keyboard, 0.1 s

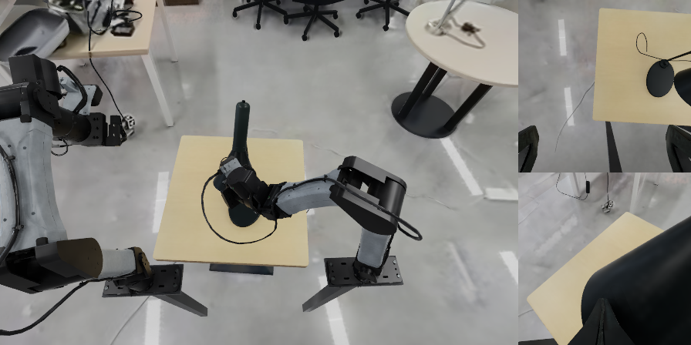R -97 755 418, -58 56 59, 75 7 66, 0. L -367 518 412, 0 88 47, 100 -1 2, 98. Camera 1141, 1 85 52, 100 -1 0

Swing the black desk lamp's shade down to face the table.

-
